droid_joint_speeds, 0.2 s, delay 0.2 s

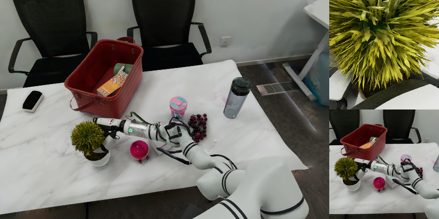R joints 29 -86 -100 51 104 -41 -44, 549 17 104, 14 86 -48, 97 -21 -10, 7, tips 42 73 150, 38 104 158, 17 89 88, 0 92 82, -18 95 79. Camera 117 220 849, 31 -53 -79, -86 -51 0

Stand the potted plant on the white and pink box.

[0.01, 0.14, -0.20, 0.40, -0.23, 0.16, 0.59, 1.00, 0.000, 0.000, 0.000, 0.000, 0.000, 0.000, 0.000, 0.000, 0.000, 0.000, 0.000, 0.000, 0.000, 0.000, 0.000]
